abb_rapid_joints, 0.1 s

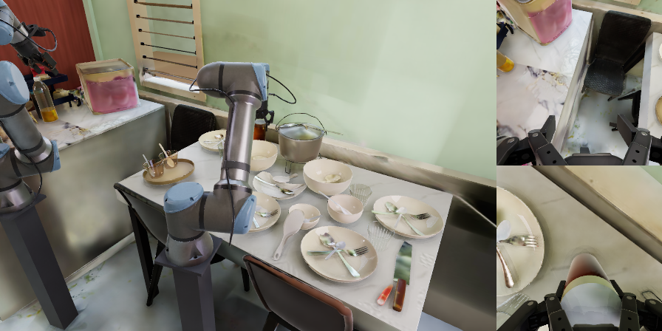R joints -80 -134 -61 -77 91 -11, 779 -376 112, 0 0 -100, 36 -93 0, 63. L joints -45 -55 -111 -85 72 39, 376 449 418, 47 -1 -88, 2 -100 2, 88. Camera -670 -816 769, 82 28 -50, 33 -94 0
T_ROB_R: MoveAbsJ [-79.8,-134.1,-61.1,-76.7,90.8,-10.8], vmax, fine, tool0;
T_ROB_R: g_MoveTo 63.3;
T_ROB_L: MoveAbsJ [-45.3,-54.5,-110.9,-84.7,72.0,39.5], vmax, fine, tool0;
T_ROB_L: g_MoveTo 87.5;

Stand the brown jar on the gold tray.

T_ROB_R: MoveAbsJ [-79.7,-133.1,-60.0,-78.3,90.8,-10.8], vmax, fine, tool0;
T_ROB_R: g_MoveTo 22.9;
T_ROB_L: g_MoveTo 87.6;
